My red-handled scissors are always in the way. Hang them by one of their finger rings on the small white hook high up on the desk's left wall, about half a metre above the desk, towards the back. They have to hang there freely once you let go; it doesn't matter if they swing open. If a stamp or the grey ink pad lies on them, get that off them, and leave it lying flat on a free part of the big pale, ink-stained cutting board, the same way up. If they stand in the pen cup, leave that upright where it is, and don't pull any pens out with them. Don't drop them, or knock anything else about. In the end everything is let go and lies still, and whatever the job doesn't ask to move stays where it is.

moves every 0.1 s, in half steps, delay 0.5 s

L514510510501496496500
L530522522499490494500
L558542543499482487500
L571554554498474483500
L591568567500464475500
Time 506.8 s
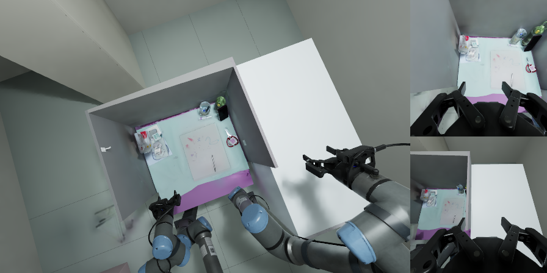C585 R602652251485588546594499534087 L445730192484588544593499536088

L598574571498458473500
L605580575497452468500
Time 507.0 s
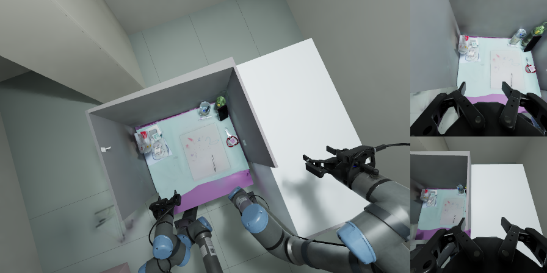C585 R602652251485588546594499534087 L446730193485588544593497537088

L603578574495448468500
L603576576495444468500
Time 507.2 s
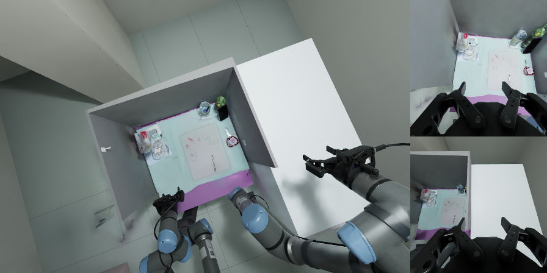C585 R602652251485588546594499534087 L451734197486589543590494543088

L604574579493442468500
L605576577493440468500
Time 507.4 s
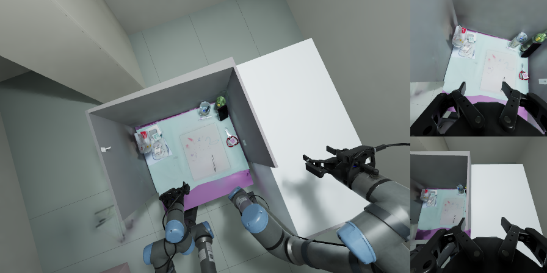C585 R602652251485588546594499534087 L459740203488590542584487553088

L605576577491438467500
L603578574491438469500
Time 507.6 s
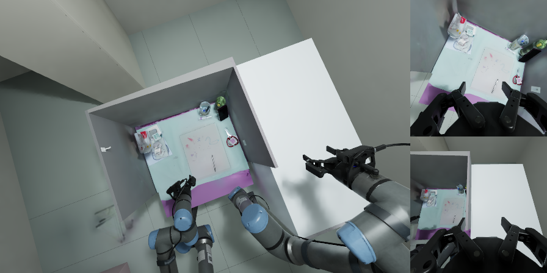C585 R602652251485588546594499534087 L469748210491592539573480565088

L603578576489436469500
L603578574489436470500
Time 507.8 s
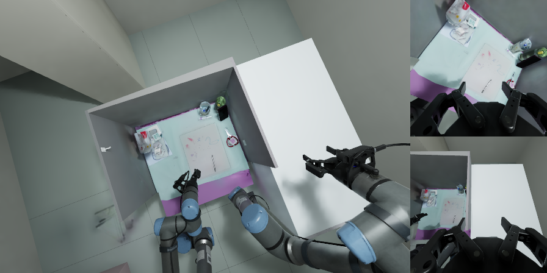C585 R602652251485588546594499534087 L478755217493593536558474577088

L605578577489436470500
L603580574488440474500
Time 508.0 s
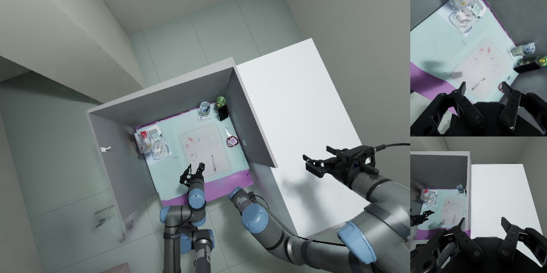C585 R602652251485588546594499534087 L488761224497595532539471588088

L603584574486440474500
L601584574485444478500
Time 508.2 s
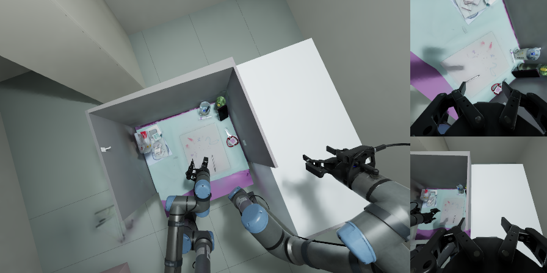C585 R602652251485588546594499534087 L497769230500596529518471594088

L601586574485446478500
L600586571486452482500
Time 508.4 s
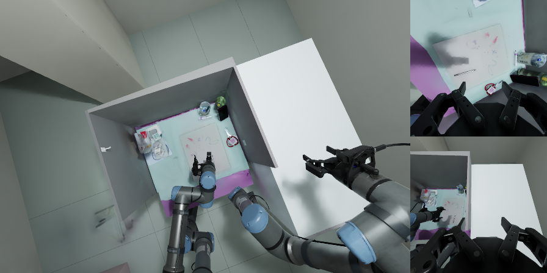C585 R602652251485588546594499534087 L506776237503597526496474597088

L598588571485454484500
L586580562488464489500
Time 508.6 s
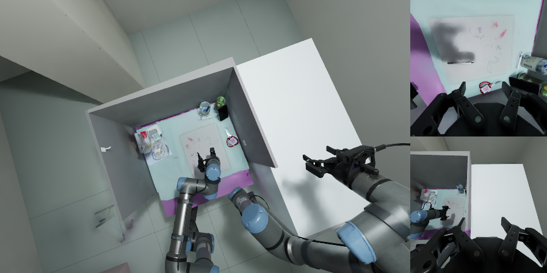C585 R602652251485588546594499534087 L515783244507597523475479595088

L576570553492472492500
L553550535497486495500
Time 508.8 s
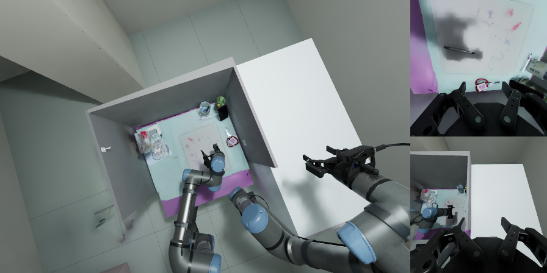C585 R602652251485588546594499534087 L525791251510598520457486589088

L540536528499494498500
L518518512
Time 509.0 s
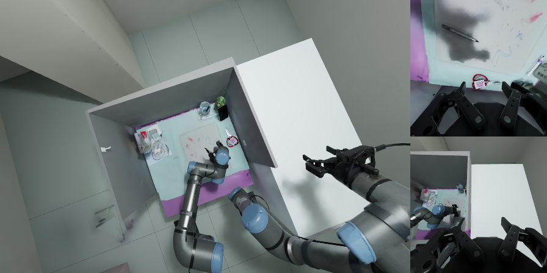C585 R602652251485588546594499534087 L534798257513598517443493582088

L511508507
hold
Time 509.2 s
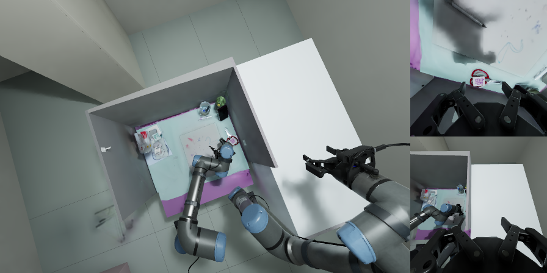C585 R602652251485588546594499534087 L541805263514598515434498575088

hold
hold
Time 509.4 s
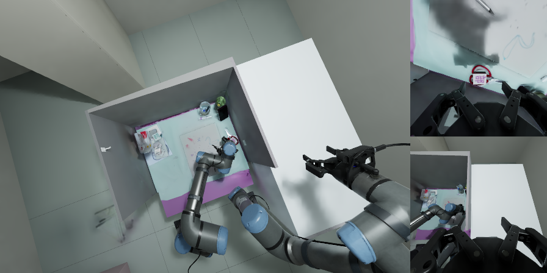C585 R602652251485588546594499534087 L546810266515598515431500572088

L510518502500500500485
L519534507500502500485
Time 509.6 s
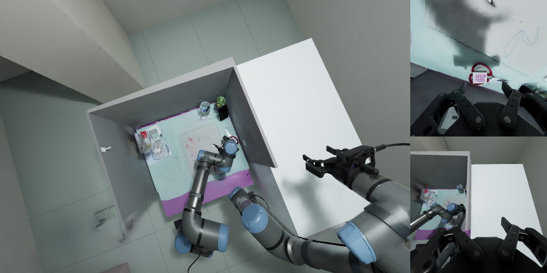C585 R602652251485588546594499534087 L547811267515598514431500572088

L526558512500502500486
L528570513
L520566509
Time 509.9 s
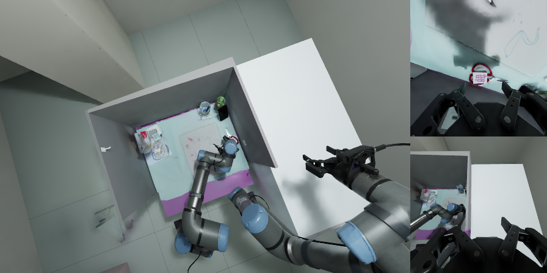C585 R602652251485588546594499534087 L547811267515598514431500572088

L513552505
L503534505
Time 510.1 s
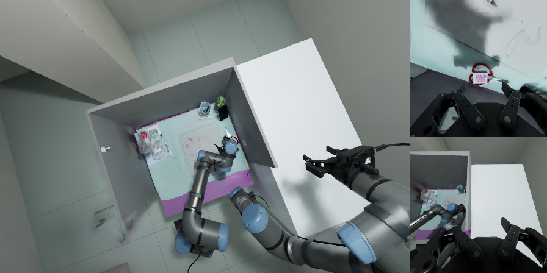C585 R602652251485588546594499534087 L548813267515598514431500572080

L503530503
L500516500
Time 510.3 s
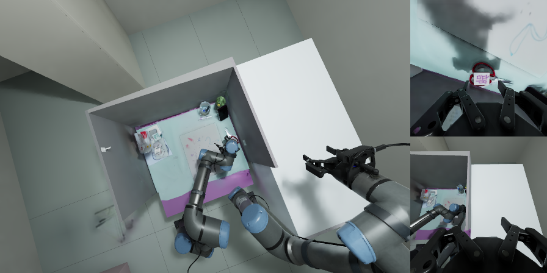C585 R602652251485588546594499534087 L551818269515598514431500573073

L500508500
hold
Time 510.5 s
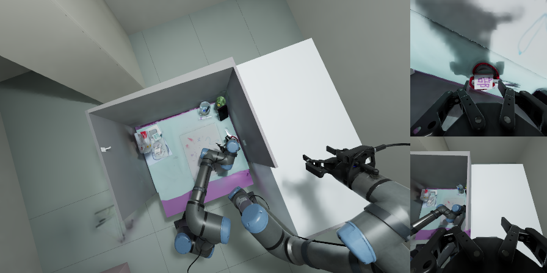C585 R602652251485588546594499534087 L553824269515598514431500573073

hold
hold
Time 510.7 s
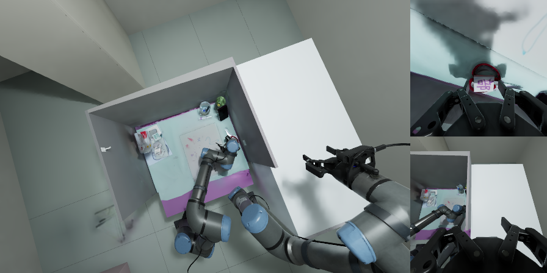C585 R602652251485588546594499534087 L553827270515598514431500573073

hold
L500498500500500500460
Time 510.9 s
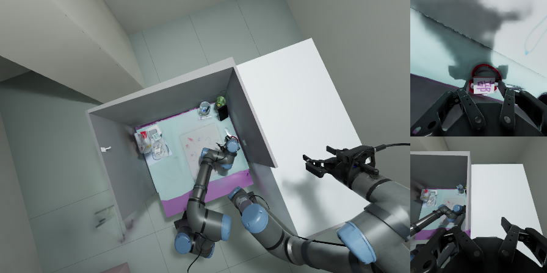C585 R602652251485588546594499534087 L553828270515598514431500573073

L500496500500500500460
L500498500500500500460
L500496500500500500460
L498480500500500500460
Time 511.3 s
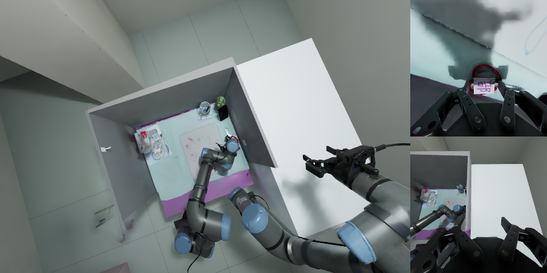C585 R602652251485588546594499534087 L553828270515598514431500573073

L494462499500500500460
L482448500500504500460
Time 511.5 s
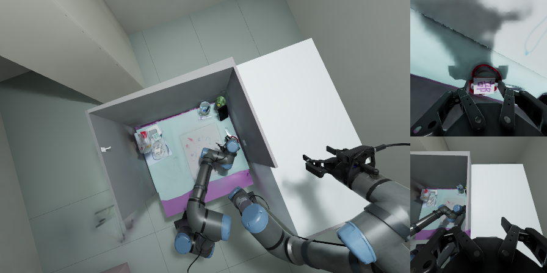C585 R602652251485588546594499534087 L553828270515598514431500573063

L469448499500510500490
L451458498500518500490
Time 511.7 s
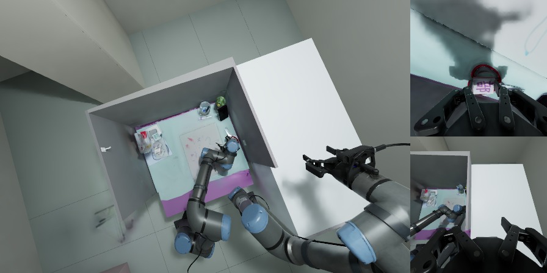C585 R602652251485588546594499534087 L553828270515598514431500573053

L439472496500524500490
L415486494500536500490
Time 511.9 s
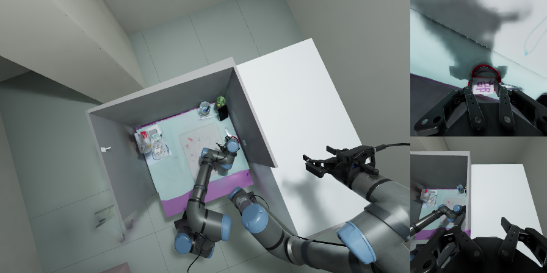C585 R602652251485588546594499534087 L553827269515598514431500573053

L403494493500546500490
L393498491500552500490
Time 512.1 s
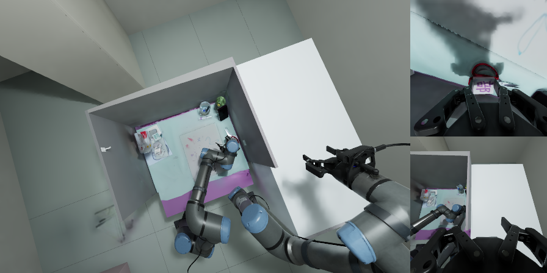C585 R602652251485588546594499534087 L551822269515598513432500574053

L397498492500550500490
L411504493500542500490
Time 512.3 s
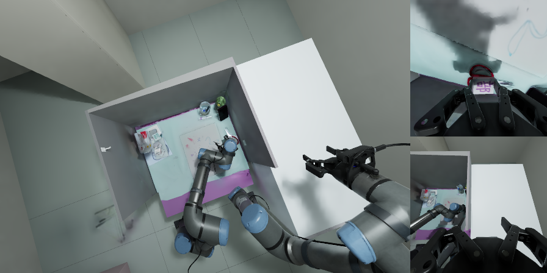C585 R602652251485588546594499534087 L547819269516598512437500578053

L425512494500534498490
L446528495500526498490
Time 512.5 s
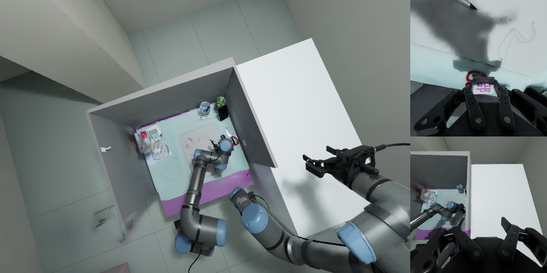C585 R602652251485588546594499534087 L539818268517598510447500585053

L458538496500522498490
L478544499500512500490
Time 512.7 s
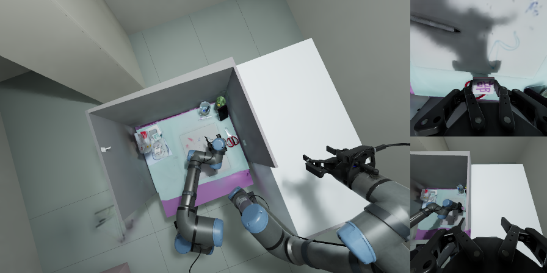C585 R602652251485588546594499534087 L530818268518598507461500592053

L486546499
L494536499
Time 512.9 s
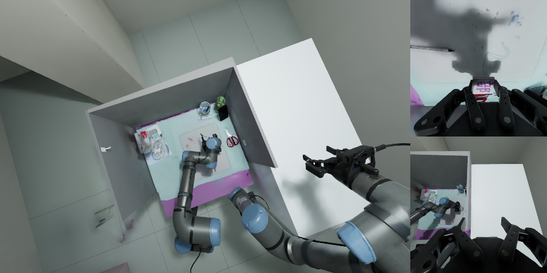C585 R602652251485588546594499534087 L522818267519598505474500597053

L496526499
L498514500
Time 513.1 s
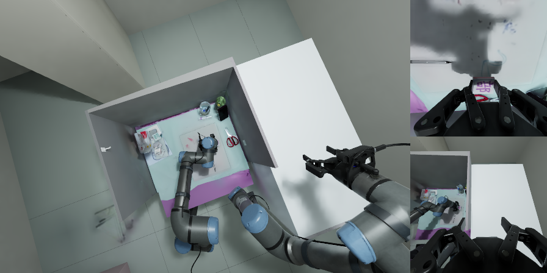C585 R602652251485588546594499534087 L517821267520598503482500598053

L498508500
L498504500
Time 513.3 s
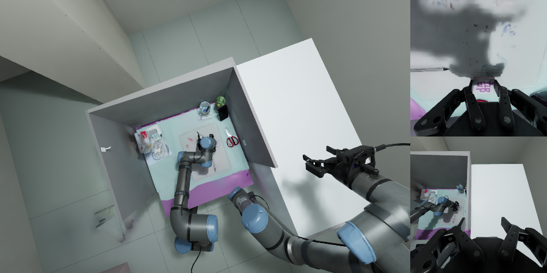C585 R602652251485588546594499534087 L515825267520598503486500599053

hold
hold
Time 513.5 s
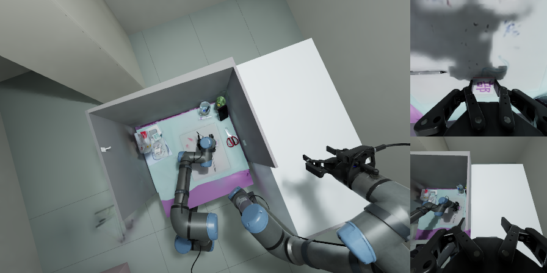C585 R602652251485588546594499534087 L515827267520598503486500599053

hold
hold
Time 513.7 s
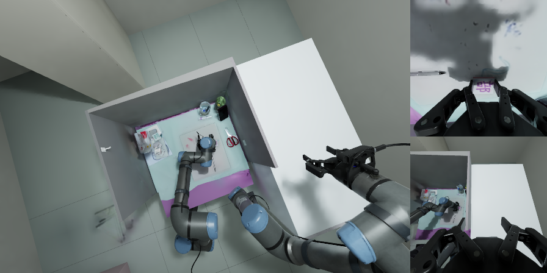C585 R602652251485588546594499534087 L515828267520598503486500599053

L500500500500500500516
L500498500500500500516
L500498500500500500516
L500498500500500500510
L500478500
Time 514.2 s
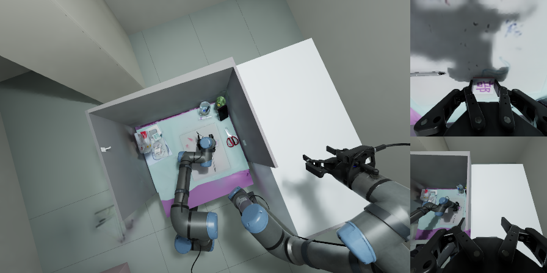C585 R602652251485588546594499534087 L515829267520598502486501599053

L500458500
L504432501505514503500
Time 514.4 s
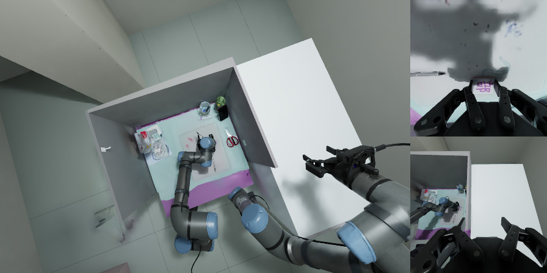C585 R602652251485588546594499534087 L515829267520598502486501599055

L510424500509530506500
L525430498512546511500
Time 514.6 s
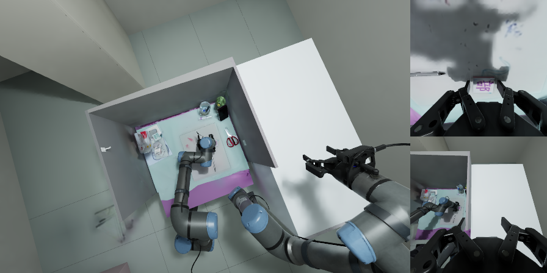C585 R602652251485588546594499534087 L515829267520598502486501599069

L538440497511552513500
L555460495511560515500
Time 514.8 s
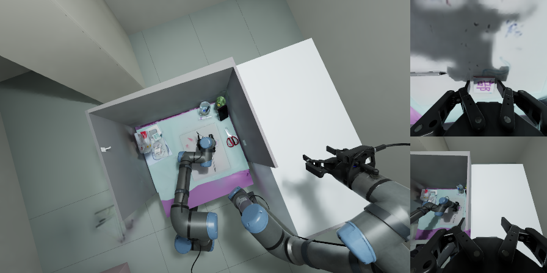C585 R602652251485588546594499534087 L515827266520598502486501599068

L563470493511566515500
L570484492508570516500
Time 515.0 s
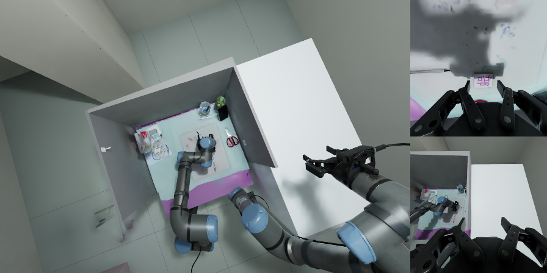C585 R602652251485588546594499534087 L515822266519598502490499600068

L568494490508570516500
L570502490506568518500
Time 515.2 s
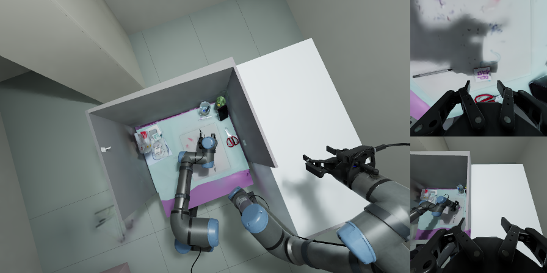C585 R602652251485588546594499534087 L517816266516599503505496600068

L573506489504568517500
L566514491503560515500
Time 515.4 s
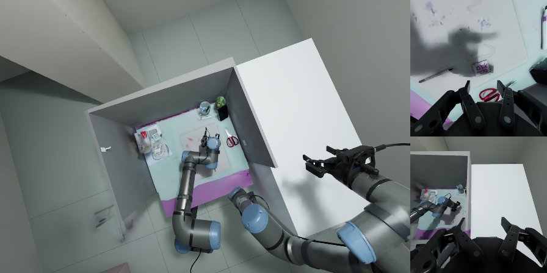C585 R602652251485588546594499534087 L522812266512599504524493597068

L558522491501552513500
L534530494502536509500
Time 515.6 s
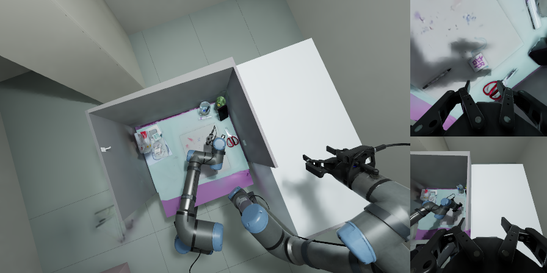C585 R602652251485588546594499534087 L528811265508600504545492589068

L521530499501526506500
L506520499500512502500
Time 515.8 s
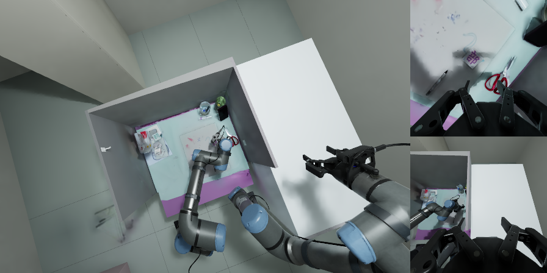C585 R602652251485588546594499534087 L534811264504600505564494577068

L506510499
hold
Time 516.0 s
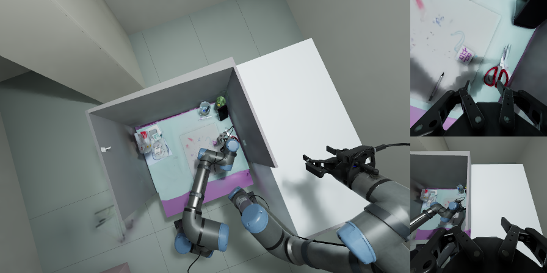C585 R602652251485588546594499534087 L540813263500600505577497563068

hold
hold
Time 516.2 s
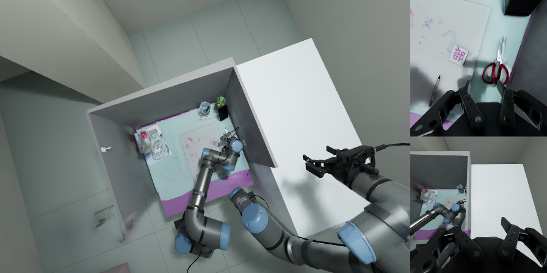C585 R602652251485588546594499534087 L543815263498600506584499554068

hold
L506520499501492502460
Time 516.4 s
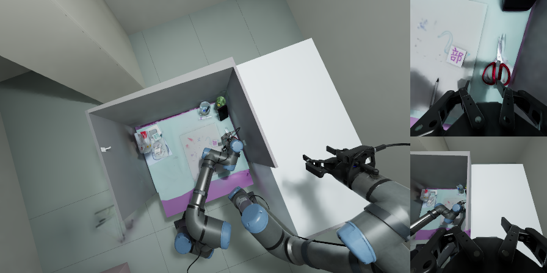C585 R602652251485588546594499534087 L543817263497600505586500551068

L509540498501484502460
L507554498501482502460
L505552497500488500470
L502540499500494500486
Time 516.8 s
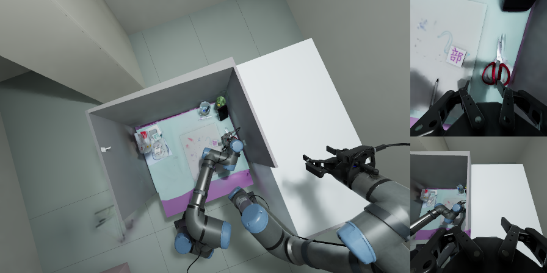C585 R602652251485588546594499534087 L543817263497600505586500551068

L502528500500498500493
L500520500
